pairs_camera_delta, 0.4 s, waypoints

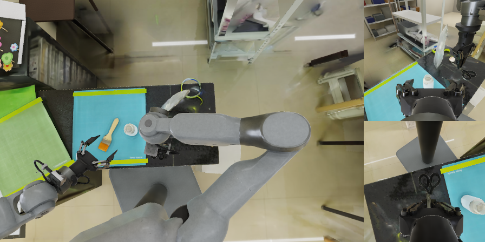R -86 89 982, -1 23 97, -98 -20 4, 11. L -284 86 890, 49 -54 68, 78 62 -7, 89. Camera 1088, 0 -13 -99

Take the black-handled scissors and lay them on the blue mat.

R: position x=-86 y=-34 z=-27 rotation rx=-2.8 ry=+1.1 rz=+19.2 grip=-11 | L: rotation rx=+0.0 ry=-0.1 rz=+0.1
